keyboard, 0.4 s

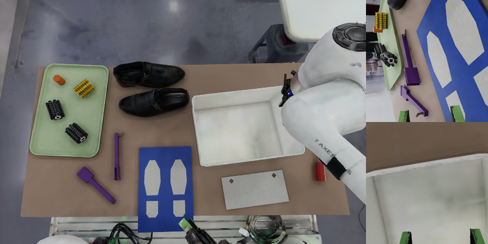R 315 650 182, 11 99 -10, 6 -11 -99, 56. L 15 727 -144, -63 42 66, 41 90 -18, 37. Camera 847, 0 97 23, 100 0 0

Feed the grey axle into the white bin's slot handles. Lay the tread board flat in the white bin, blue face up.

R> d32 f7 s25 i1 e16 x1 L> d4 f23 s36 i3 e4 j8
